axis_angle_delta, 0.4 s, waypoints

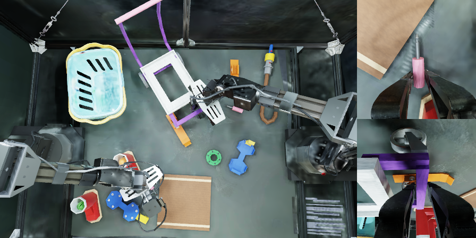R 139 -39 79, -19 28 -94, -85 -52 1, 14. L -112 127 14, -21 -16 -97, -58 82 -1, 13. Camera 3 7 866, 15 2 -99, 1 -100 -1

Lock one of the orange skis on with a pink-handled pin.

right position: 0.0 0.1 0.0; rotation: -0.13 0.97 -0.19 0.3; gripper: 0.0
left position: 0.5 0.0 2.5; gripper: 0.0
